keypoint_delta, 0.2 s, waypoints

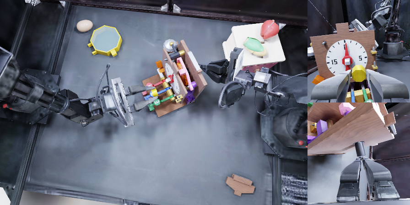R 147 577 252, -82 38 42, -8 -81 58, 0. L -12 583 166, 96 -7 28, 28 11 -95, 22. Camera 718, -1 97 23, 100 1 0

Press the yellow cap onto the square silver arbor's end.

L512492504495502525498507502
